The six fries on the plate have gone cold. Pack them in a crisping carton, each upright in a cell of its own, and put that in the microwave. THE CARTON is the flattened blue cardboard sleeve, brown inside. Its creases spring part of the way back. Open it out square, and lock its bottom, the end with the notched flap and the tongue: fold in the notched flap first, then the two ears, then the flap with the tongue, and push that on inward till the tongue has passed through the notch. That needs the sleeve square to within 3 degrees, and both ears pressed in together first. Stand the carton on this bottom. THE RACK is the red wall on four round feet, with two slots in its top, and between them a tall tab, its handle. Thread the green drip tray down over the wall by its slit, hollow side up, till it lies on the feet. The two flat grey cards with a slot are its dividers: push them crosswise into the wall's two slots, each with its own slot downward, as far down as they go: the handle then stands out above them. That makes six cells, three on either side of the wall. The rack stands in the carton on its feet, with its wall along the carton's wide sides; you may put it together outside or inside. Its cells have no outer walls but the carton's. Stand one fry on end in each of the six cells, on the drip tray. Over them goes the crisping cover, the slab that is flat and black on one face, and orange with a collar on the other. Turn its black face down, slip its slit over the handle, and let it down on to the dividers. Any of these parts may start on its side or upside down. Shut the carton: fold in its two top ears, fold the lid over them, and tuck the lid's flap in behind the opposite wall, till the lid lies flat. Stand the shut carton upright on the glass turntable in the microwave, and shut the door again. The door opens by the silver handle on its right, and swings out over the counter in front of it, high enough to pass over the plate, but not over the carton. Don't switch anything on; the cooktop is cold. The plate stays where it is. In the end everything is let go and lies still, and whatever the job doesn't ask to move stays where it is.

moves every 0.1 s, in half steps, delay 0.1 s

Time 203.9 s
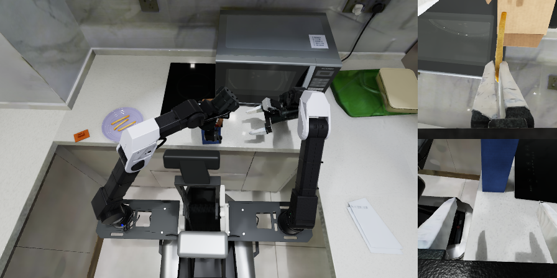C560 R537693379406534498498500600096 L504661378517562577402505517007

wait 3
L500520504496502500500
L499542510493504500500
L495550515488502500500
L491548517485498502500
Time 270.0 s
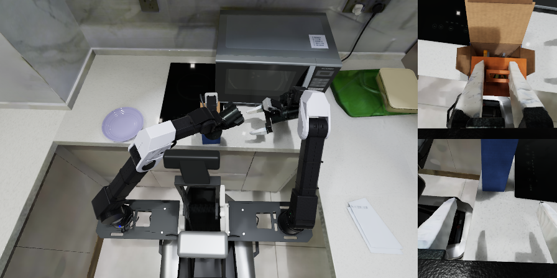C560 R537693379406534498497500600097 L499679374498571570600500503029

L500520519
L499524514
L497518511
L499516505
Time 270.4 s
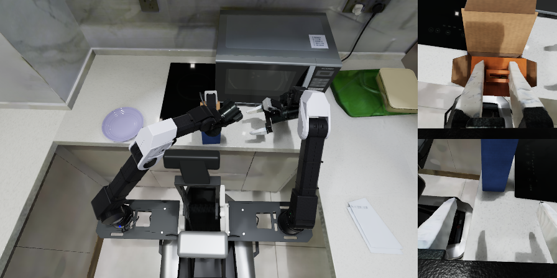C560 R537693379406534498497500600097 L499681379499571571600499503029

L499516503
L498520501
L497518499
L497518499
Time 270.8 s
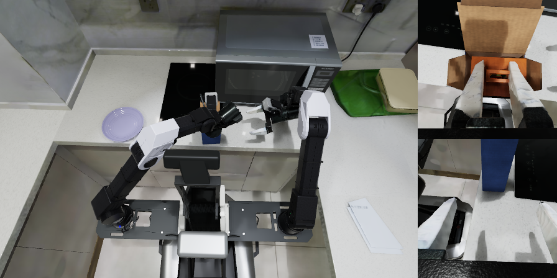C560 R537693379406534498497500600097 L499685379498571570600499503029

L498512501
L498506501
hold
hold
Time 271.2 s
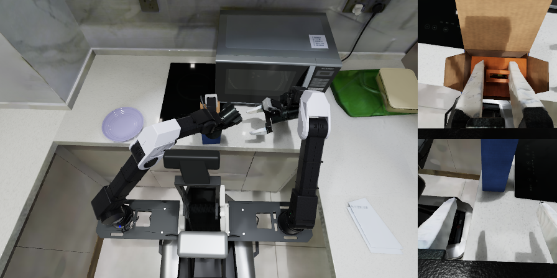C560 R537693379406534498497500600097 L499687380498571570600500503029

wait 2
L499500498
hold
L499504498
L500510500
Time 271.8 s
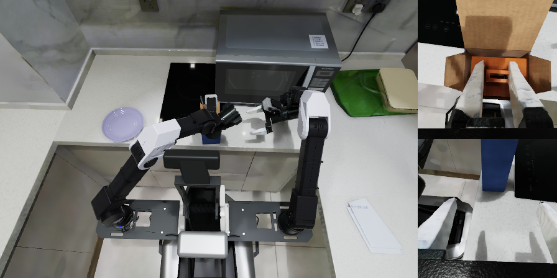C560 R537693379406534498497500600097 L499687379498571570600500503029

L499514498
L499514498
L499508498
hold
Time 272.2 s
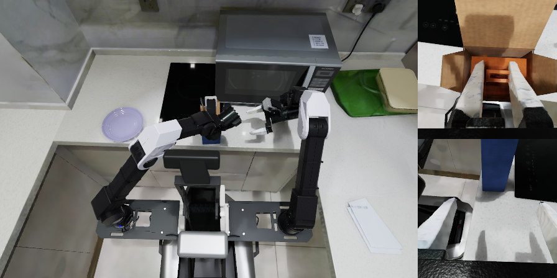C560 R537693379406534498497500600097 L499690379498571570600500503029

hold
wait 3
L502506499
L502512499
L500512500
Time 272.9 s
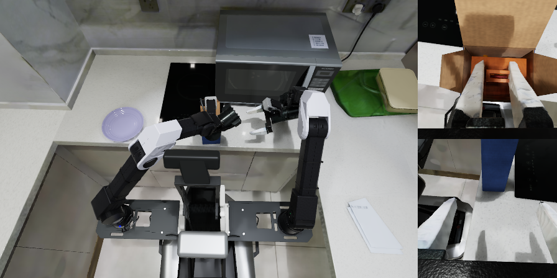C560 R537693379406534498497500600097 L499690379498571570600500503029

L498512501
L500514500
L500512500
L500508500
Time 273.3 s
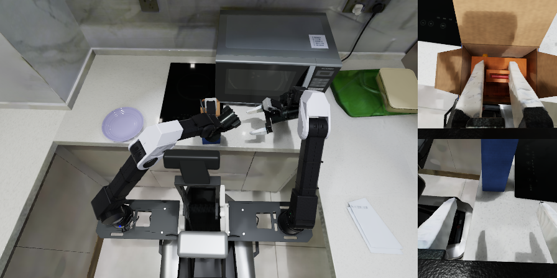C560 R537693379406534498497500600097 L499692380498571570600500503029

L500504500
L500504500
L500504500
L500504500
hold
L500502500500500500514
L500502500500500500511
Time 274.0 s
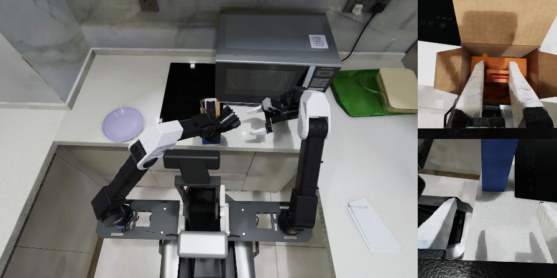C560 R537693379406534498497500600097 L499693380498571570600500503030

L500500500500500500507
hold
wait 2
L500486500
L500472500
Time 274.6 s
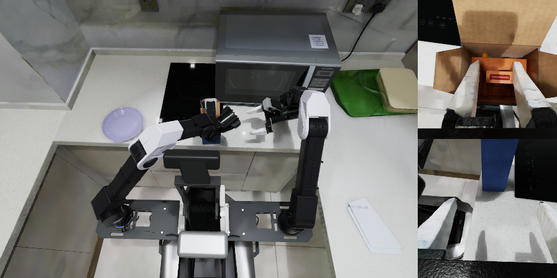C560 R537693379406534498497500600097 L499693380498571570600500503039

L501454495
L502444487
L503430477
L506422466
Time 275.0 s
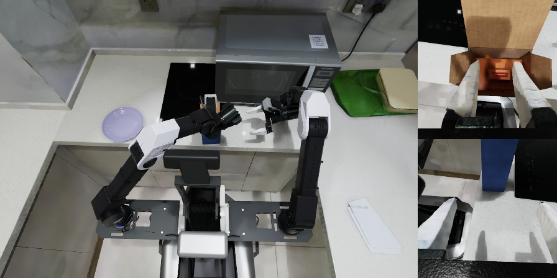C560 R537693379406534498497500600097 L498685378497572569600501503039

L507446477
L507478491
L501496497
hold
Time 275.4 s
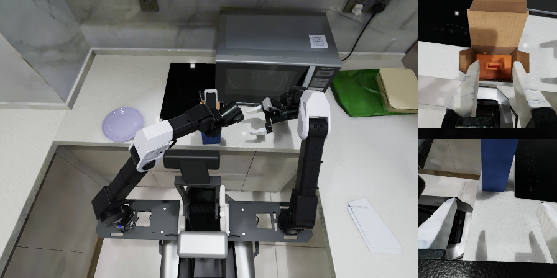C560 R537693379406534498497500600097 L499675374499571570600499503039

hold
hold
hold
L502516485510500501523
L502528468520500502523
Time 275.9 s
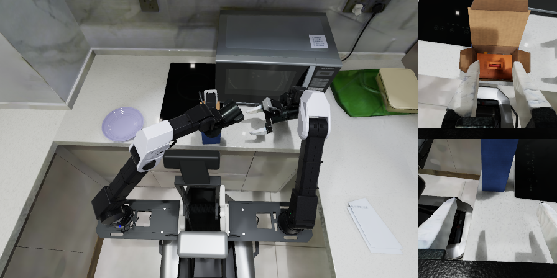C560 R537693379406534498497500600097 L499676374498570571600499503045

L499540456519502505532
L499534459521500504522
L499534475513500502523
L501536486504502502514
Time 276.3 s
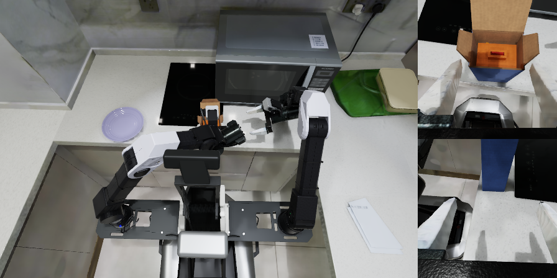C560 R537693379406534498497500600097 L499682369496560580600501505081

L499530505502500499513
L498530515502500499507
L497524530
L494522541
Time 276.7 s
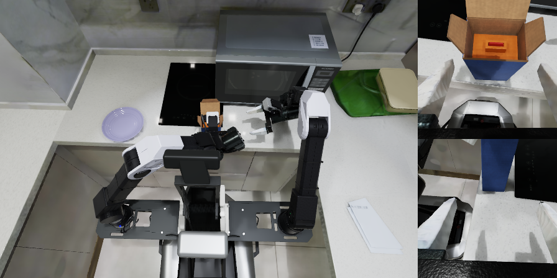C560 R537693379406534498497500600097 L500688368497557582600500503100

L494516548
L494510548
L496494540
L498482532
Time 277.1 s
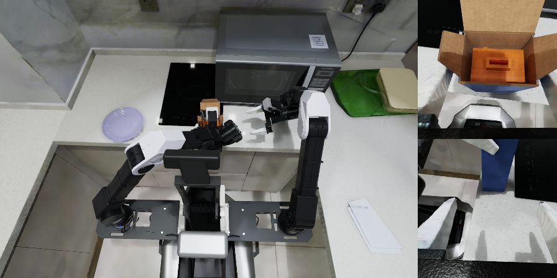C560 R537693379406534498497500600097 L499691376496558582600502503101

L499470517
L498464508
L499474503500500500480
L500486504499500498480
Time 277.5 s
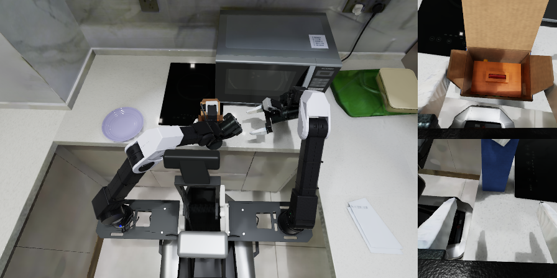C560 R537693379406534498497500600097 L499688379496558582600502504101

L499494503499500498469
L499494503500500500478
L499496503500500500467
L498496501500500500478
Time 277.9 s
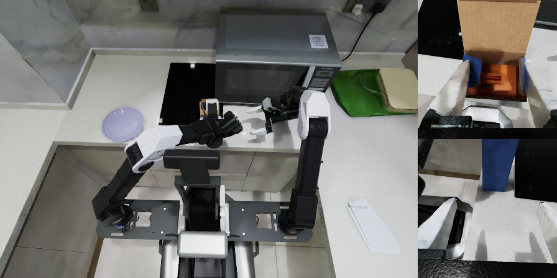C560 R537693379406534498497500600097 L500686379497557582600500504057

L496498500500500500489
hold
L498506501
L498510501
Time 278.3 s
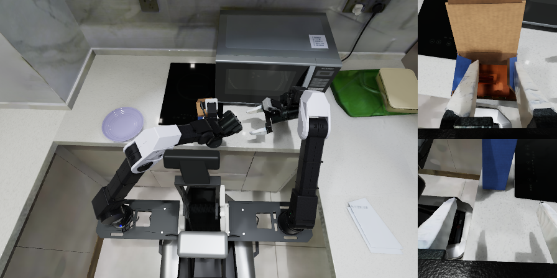C560 R537693379406534498497500600097 L499685379497557582600500504041

L500514500
L497518499
L497514499
L500508500
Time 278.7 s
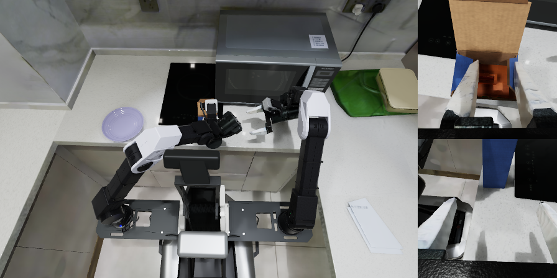C560 R537693379406534498497500600097 L499686380497557582600499504041

L500490493
L500472484
L504456467
L509450453
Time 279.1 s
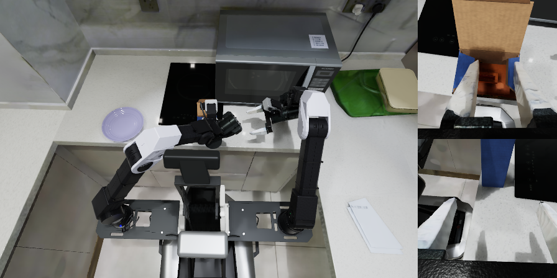C560 R537693379406534498497500600097 L498686379495558581600502504041

L511454452
L510468462
L508480470
L508484474
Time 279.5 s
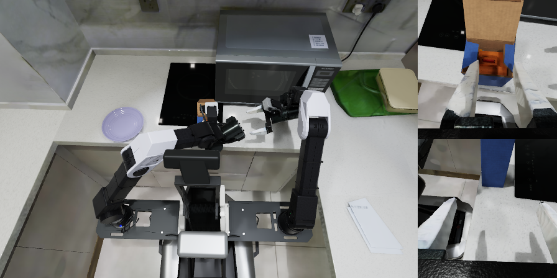C560 R537693379406534498497500600097 L499679370495558581600502504040

L508484479
L506486483
L507486484
L506486483
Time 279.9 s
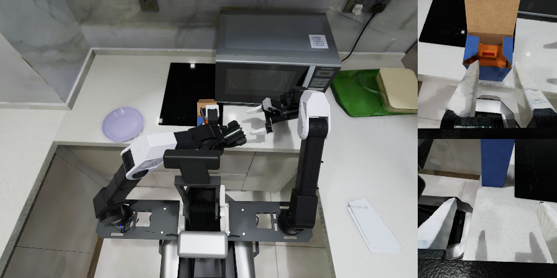C560 R537693379406534498497500600097 L499678367495558581600503504040

L506486483
L506488487
L506490494
L505492497
